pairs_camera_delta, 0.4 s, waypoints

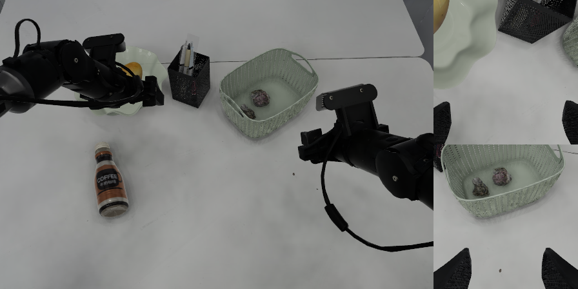R 183 -19 612, -20 -20 96, 96 -25 15, 54. L -155 -87 687, 31 13 94, 95 -2 -31, 88. Camera 695, 0 -51 -86

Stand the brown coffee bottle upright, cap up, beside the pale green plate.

R: position x=+0 y=+0 z=+0 | L: position x=-55 y=+93 z=-3 rotation rx=-24.1 ry=-13.1 rz=-9.9 grip=+1
